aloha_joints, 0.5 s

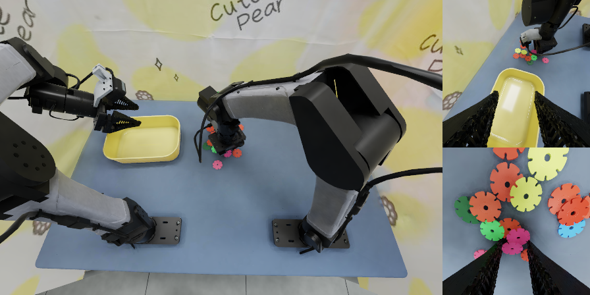R joints 42 113 72 -49 0 11, 260 0 13, 0 0 -100, 50 -87 0, 41. L joints 31 96 76 -81 46 105, 285 259 174, 24 -70 -67, -94 -34 1, 59. Camera -9 7 561, 45 2 -89, 2 -100 -1
[0.536, 1.683, 1.324, -1.415, 0.811, 1.832, 0.63, 0.727, 1.975, 1.260, -0.855, -0.003, 0.193, 0.43]

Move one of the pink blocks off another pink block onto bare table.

[0.536, 1.683, 1.324, -1.415, 0.811, 1.832, 0.63, 0.770, 1.845, 1.167, -0.947, -0.005, 0.235, 0.27]
